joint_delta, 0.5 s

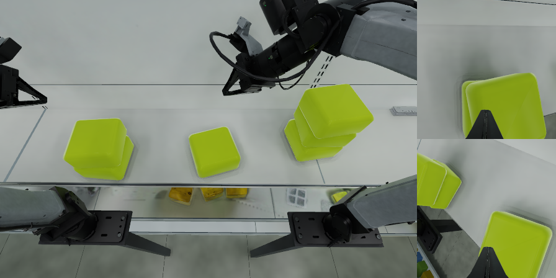R joints 33 84 75 -48 -30 13, 262 -41 225, 12 68 -73, 51 -67 -54, 0. L joints 39 74 74 -81 33 38, 233 380 227, 44 -34 -83, -11 -94 33, 0. Camera -83 -3 565, 53 1 -85, 1 -100 -1

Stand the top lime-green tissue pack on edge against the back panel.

R627728545781315590500 L604580432466600705500
